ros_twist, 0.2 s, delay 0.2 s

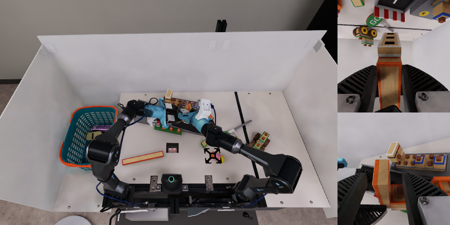R 333 -33 243, 81 38 -44, 16 -87 -46, 49. L 326 -4 208, 16 -88 -45, 98 17 0, 31. Camera -196 35 1006, 56 2 -83, 0 -100 -2

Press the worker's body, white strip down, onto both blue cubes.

right_twist: {linear: {x: -0.001, y: 0.002, z: 0.001}, angular: {x: 0.00, y: 0.00, z: 0.00}}
right_gripper: {position: 0.006}
left_twist: {linear: {x: -0.001, y: -0.002, z: 0.000}, angular: {x: 0.00, y: 0.00, z: 0.00}}
left_gripper: {position: 0.000}
